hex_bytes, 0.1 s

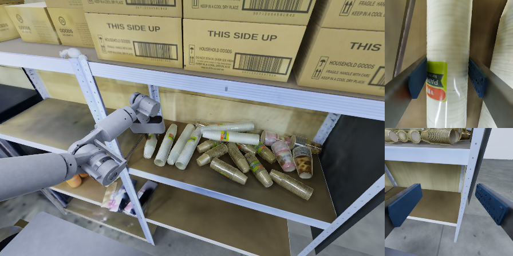R 408 713 126, 13 27 95, 99 0 -14, 77. L -213 654 718, 1 94 33, 100 0 -3, 46. Base. Head 17 39. Camera 684, 0 63 78, 100 0 0

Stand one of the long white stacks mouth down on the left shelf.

800800800800800800300808801804800800800944800800800800800
